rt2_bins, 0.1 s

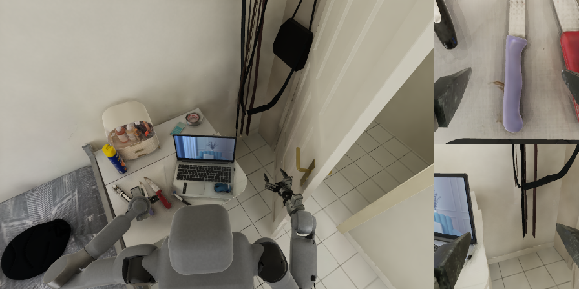R 421 -343 239, 94 23 -26, 24 -97 1, 88. L 357 338 48, 38 16 -91, 40 -92 0, 88. Camera -93 -30 1335, 53 -3 -85, -5 -100 0

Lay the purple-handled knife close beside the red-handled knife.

0 128 128 128 128 128 128 0 129 129 128 128 128 128 2
